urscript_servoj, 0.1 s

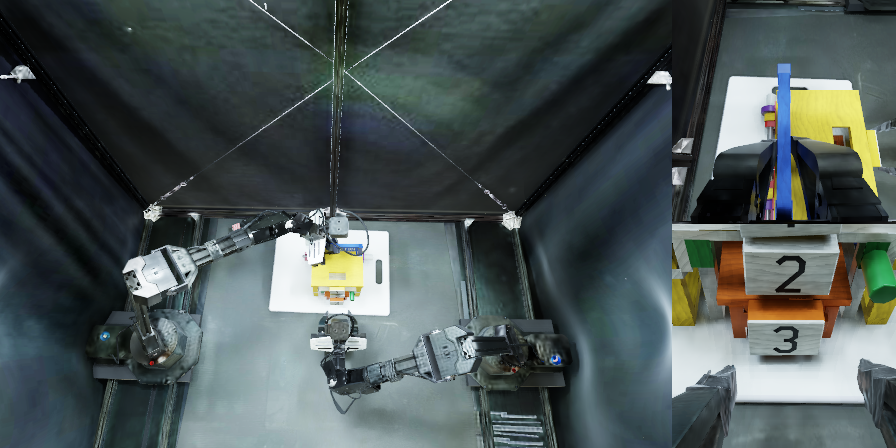R joints 12 38 3 -63 82 133, 95 -21 50, 91 1 -42, 2 -100 2, 54. L joints 36 17 -2 -29 44 49, 255 -11 163, 1 -61 -79, -100 -1 0, 10. Camera -177 10 1254, 42 -2 -91, 2 -100 3
servoj([0.2091, 0.6710, 0.0597, -1.1065, 1.4331, 2.3256]) # right
rq_move(35) # right
servoj([0.6228, 0.3032, -0.0283, -0.5057, 0.7732, 0.8605]) # left
rq_move(215) # left

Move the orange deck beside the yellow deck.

servoj([0.1894, 0.6623, 0.0549, -1.1155, 1.4203, 2.3331]) # right
servoj([0.6286, 0.3124, -0.0374, -0.5132, 0.7742, 0.8711]) # left
rq_move(255) # left
